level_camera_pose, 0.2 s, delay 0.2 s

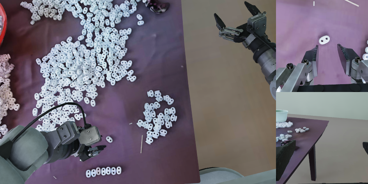R 271 809 484, -39 24 89, 92 -1 40, 100. L -110 923 101, 43 89 14, 42 -6 -91, 29. Camera 965, 0 96 27, 100 0 0
R568702371461524589592499540100 L473731275543589514542494409029

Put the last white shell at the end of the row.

L477730277516598514570499429029
